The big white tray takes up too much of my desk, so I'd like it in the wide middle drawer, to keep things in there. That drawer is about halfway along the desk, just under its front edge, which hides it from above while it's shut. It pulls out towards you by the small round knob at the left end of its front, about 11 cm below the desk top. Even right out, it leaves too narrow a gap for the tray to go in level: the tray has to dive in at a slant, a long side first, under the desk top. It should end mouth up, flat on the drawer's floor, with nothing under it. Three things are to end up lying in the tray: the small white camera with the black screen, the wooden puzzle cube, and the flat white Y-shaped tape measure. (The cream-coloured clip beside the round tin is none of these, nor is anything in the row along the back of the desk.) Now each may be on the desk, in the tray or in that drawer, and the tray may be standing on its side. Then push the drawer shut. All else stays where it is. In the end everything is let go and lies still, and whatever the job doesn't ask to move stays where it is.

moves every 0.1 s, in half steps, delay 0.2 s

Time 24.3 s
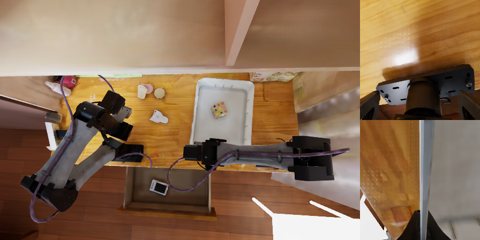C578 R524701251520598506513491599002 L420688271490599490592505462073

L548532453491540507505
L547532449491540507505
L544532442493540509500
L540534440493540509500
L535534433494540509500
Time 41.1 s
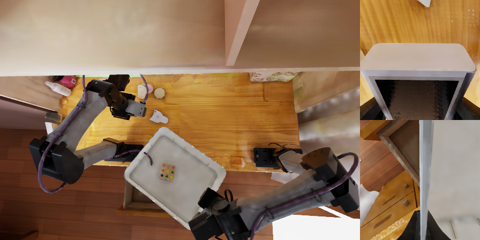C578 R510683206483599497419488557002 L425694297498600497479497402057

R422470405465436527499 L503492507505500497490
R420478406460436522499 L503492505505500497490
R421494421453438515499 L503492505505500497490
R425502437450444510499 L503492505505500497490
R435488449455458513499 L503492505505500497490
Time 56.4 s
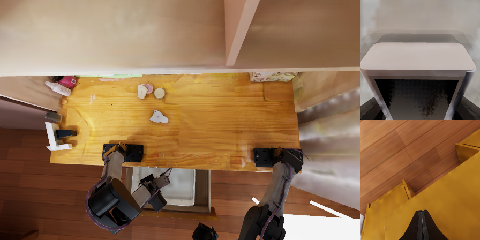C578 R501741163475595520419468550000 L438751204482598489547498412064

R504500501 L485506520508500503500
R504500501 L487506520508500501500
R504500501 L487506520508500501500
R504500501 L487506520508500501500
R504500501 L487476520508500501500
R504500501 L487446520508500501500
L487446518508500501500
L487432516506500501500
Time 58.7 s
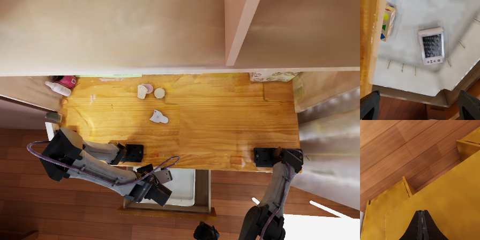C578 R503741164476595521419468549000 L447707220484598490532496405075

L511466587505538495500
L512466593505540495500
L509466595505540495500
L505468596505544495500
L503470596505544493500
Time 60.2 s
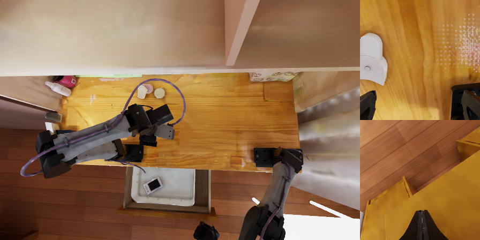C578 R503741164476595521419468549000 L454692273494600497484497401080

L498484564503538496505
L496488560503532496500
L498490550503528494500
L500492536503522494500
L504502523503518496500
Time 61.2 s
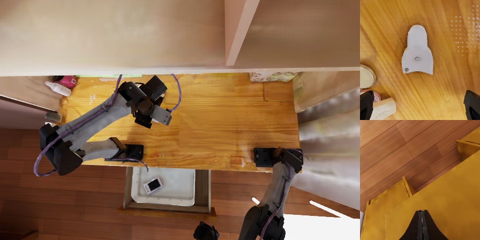C578 R503741164476595521419468549000 L454689291499600501460500409085

L498528500
L496522499
L496516499
L496510499
L496510497
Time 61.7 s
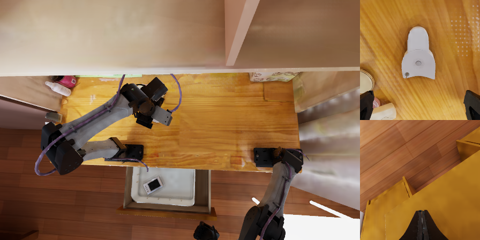C578 R503741164476595521419468549000 L454692291499600501459501409085

L494510497
L494510497
L495510495
L495510495
L495510495
L495510495
L495510495
L495508495
L496504497
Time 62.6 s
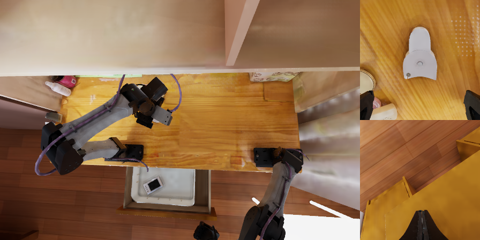C578 R503741164476595521419468549000 L454693292500600501459501409085

hold
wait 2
L500524502
L501548504
L501572504
L507582509
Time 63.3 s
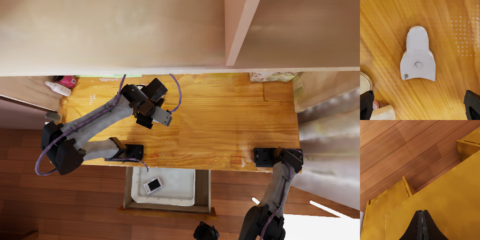C578 R503741164476595521419468549000 L453695291499600500459500409085

L512576514
L516566517505500493500
L518546517505500493500
L518534517505500493500
L516518513505500495500
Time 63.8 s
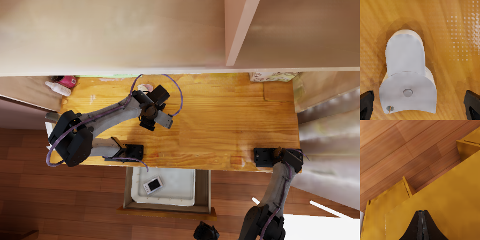C578 R503741164476595521419468549000 L452711290496600498459496409085

L511508508505500495500
L507502505503500496460
L504500503500500498460
L504498501500500498460
L502498500500500498460
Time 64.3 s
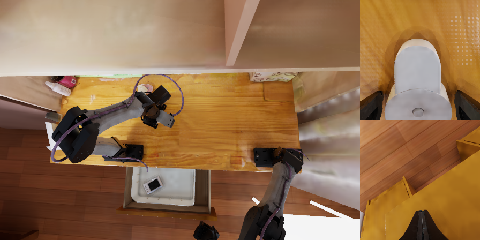C578 R503741164476595521419468549000 L453714292498600500459499409061

L502498500500500498460
L502498500500500500460
L503468496
L503436492
L512430463500492500490
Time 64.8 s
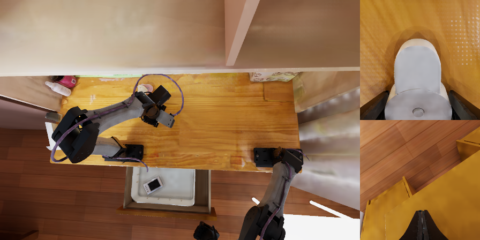C578 R503741164476595521419468549000 L453714292498600500459499409055

L521434443502486498490
L520454422498482502490
L514474413495476503490
L512484411497472504490
L512490413498470502490
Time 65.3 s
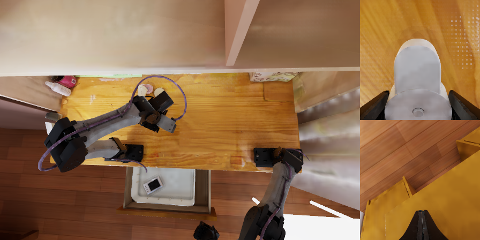C578 R503741164476595521419468549000 L457706284499600500460500408055

L512490413500468502490
L512490415500466500490
L513490421500468500490
L511490421500468498490
L511490419502466498490
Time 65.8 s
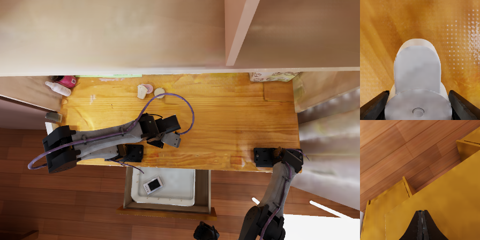C578 R503741164476595521419468549000 L460705268498600500468499405055

L508488422502468498490
L508490422500468498490
L508490422501466496490
L510488425501468496490
L513492421501468496490
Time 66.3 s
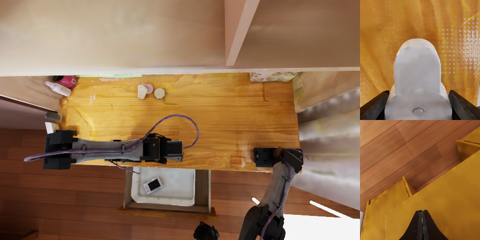C578 R503741164476595521419468549000 L463704250498600500479499402055

L517494420501466494490
L521496416501466494490
L524500415499464492490
L524506413500462490490
L522510410500464490490
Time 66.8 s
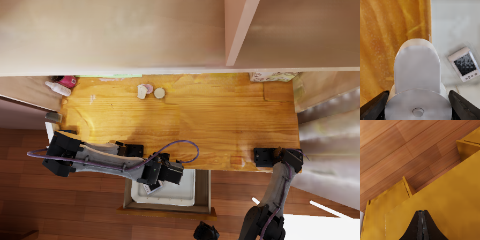C578 R503741164476595521419468549000 L462705235496600500489500401055

L524522413499462492490
L527532417499462492490
L527538421499462492490
L525550431499466492490
L526560439498470489490
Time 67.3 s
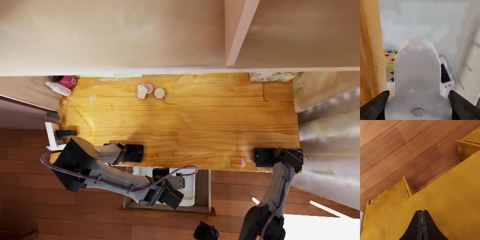C578 R503741164476595521419468549000 L462712218495600502506502400055

L526568449498472489490
L524574461498480489490
L521580473498486489490
L515586484497490491490
L512588488497494491490
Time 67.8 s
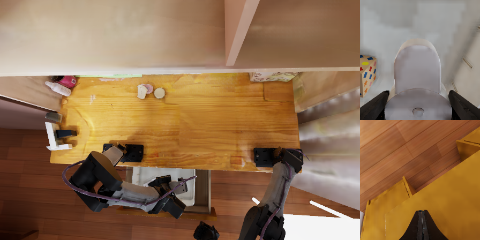C578 R503741164476595521419468549000 L463725210495600502519503402055

L514588486497496491490
L517582484498496489490
L517578484498496489490
L514562486498498489490
L514548488497498491490
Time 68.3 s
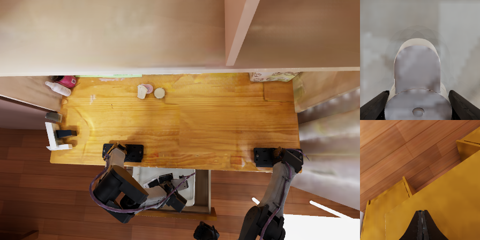C578 R503741164476595521419468549000 L463745210495600502522503403055

L514526490499498492490
L511512492499498494490
L509504493
L507502495
L505502497503498496515
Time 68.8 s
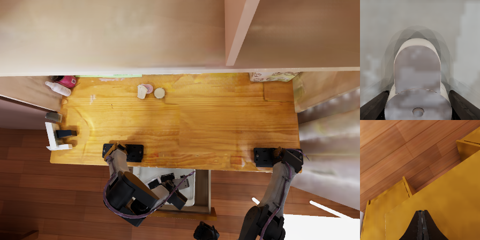C578 R503741164476595521419468549000 L464752209497600500523501403055

L502502498503498496515
L502502498502498498514
hold
L500470500
L500440500
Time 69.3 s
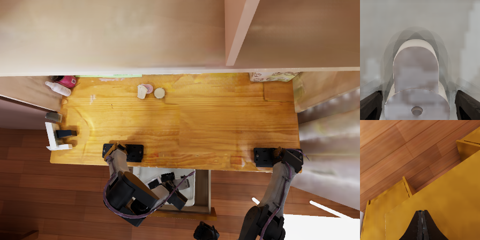C578 R503741164476595521419468549000 L465752208498600499523500403068

L500396500
L502366498
L497356508
L489358518508496503500
L484364540509490506500
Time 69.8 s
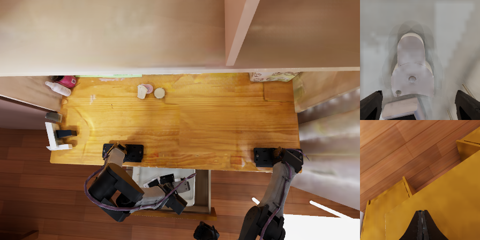C578 R503741164476595521419468549000 L467737207501600497522497403068

L482368560509486507500
L480384590509480509500
L481396608509478509500
L479420608509482509506
L476436599509486507506
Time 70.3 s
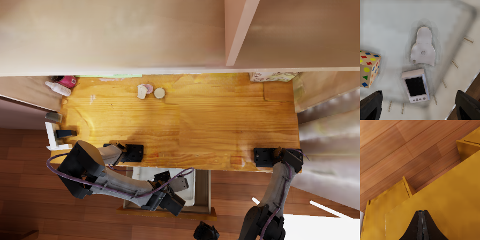C578 R503741164476595521419468549000 L466712215501600497531496405068

L478450590507490507500
L478456588505492505500
L476458589505492505500
L476460589506492503500
L472462587506492503505
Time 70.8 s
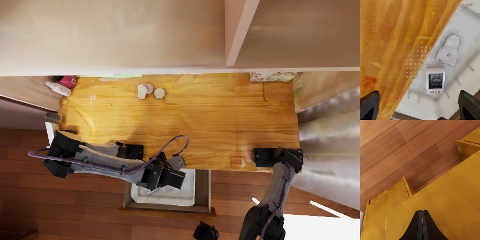C578 R503741164476595521419468549000 L465702232499600498543499410074

L473464579506494503505
L475468567506496503500
L479470555506498501500
L488474539
L493472533504502499500
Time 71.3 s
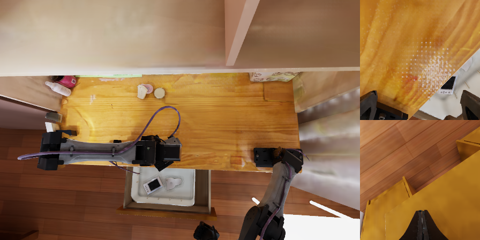C578 R503741164476595521419468549000 L462696249498600498554499416079

L495472530505500497500
L499470530507498497500
L500470526507500495500
L502472525507500495500
L500472526507500495500
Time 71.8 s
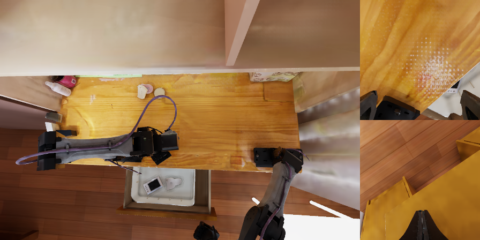C578 R503741164476595521419468549000 L459694255496600497556500417079

L500472526507498495500
L502472525507500495500
L503476519507500495500
L504478513507502495500
L504480511507502495500
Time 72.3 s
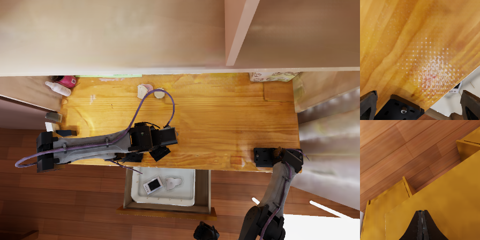C578 R503741164476595521419468549000 L459693258497600497557499418079

L504482511507502495500
L504482511507500495500
L505482509507500495500
L505482509507500495500
L505482509507500495500
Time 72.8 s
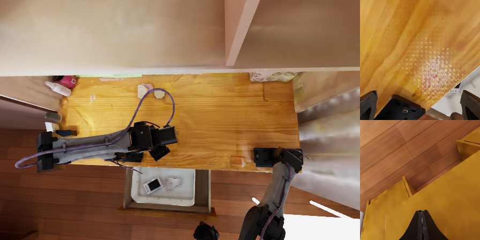C578 R503741164476595521419468549000 L459692258497600497556499417079

L505482509507500495500
L505482509507500495500
L505482509507500495500
L505484509507500497500
L503490507
L499496504
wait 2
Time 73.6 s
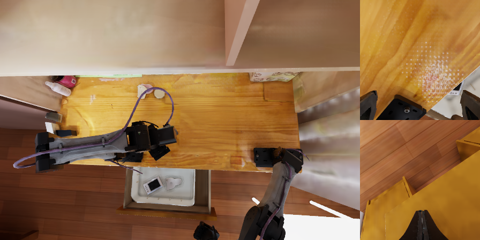C578 R503741164476595521419468549000 L459690259499600499556500417079

hold
hold
R501500518
R501500535
R501498557502500498500
R492484562502500502500
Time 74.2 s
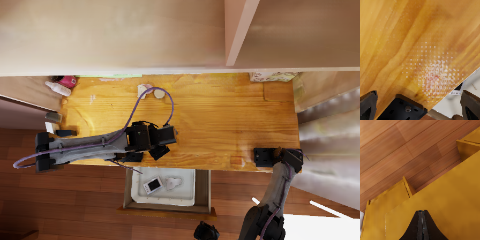C578 R503742164476595521419468549000 L459690259499600500556501417079

R490478586516502501500
R491480606533504499500
R491480620545504497500
R496480629553504498500
R500482640559504495500
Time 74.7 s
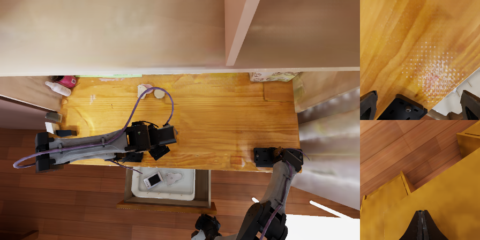C578 R504744175477594525418467548000 L459690259499600500556501417079

R507484649564504494500
R510488653566504492500
R515494658569504489500
R519498663573504487500
R520496669577502488500
